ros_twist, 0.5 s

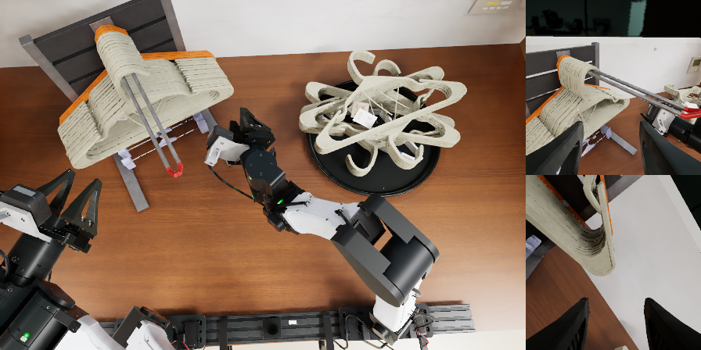R 433 52 202, 96 28 -6, 21 -55 81, 45. L 223 279 395, 92 -39 -6, -39 -92 6, 46. Camera 24 13 900, 36 -1 -93, -5 -100 -1

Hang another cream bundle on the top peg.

right_twist: {linear: {x: 0.013, y: -0.124, z: 0.029}, angular: {x: 0.49, y: 0.27, z: -0.45}}
right_gripper: {position: 0.046}
left_twist: {linear: {x: 0.000, y: 0.000, z: 0.000}, angular: {x: 0.00, y: 0.00, z: 0.00}}
left_gripper: {position: 0.046}
